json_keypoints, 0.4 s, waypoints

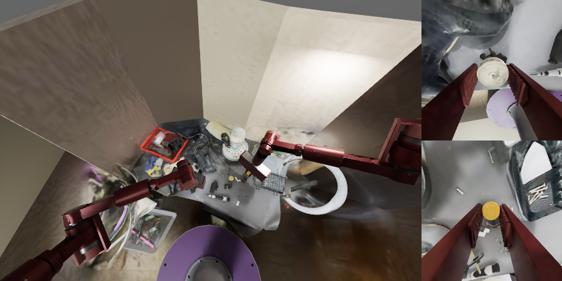R 540 -231 46, 1 -1 -100, -72 -69 0, 21. L 471 102 50, 0 0 -100, -30 -96 0, 38. Base. Camera 263 -2 866, 52 0 -85, 0 -100 1
{"right": {"points": [539.0, -229.8, 166.4, 554.9, -216.9, 46.4, 525.6, -245.1, 46.4]}, "left": {"points": [471.2, 101.0, 170.3, 462.7, 73.9, 50.2, 479.9, 129.3, 50.5]}, "base": [0.0, 0.0, 0.000]}

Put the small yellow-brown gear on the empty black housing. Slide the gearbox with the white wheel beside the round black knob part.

{"right": {"points": [539.2, -229.8, 166.4, 551.3, -220.5, 46.4, 529.5, -241.6, 46.4]}, "left": {"points": [479.4, 75.9, 169.7, 486.6, 49.6, 49.7, 471.6, 102.2, 49.7]}}
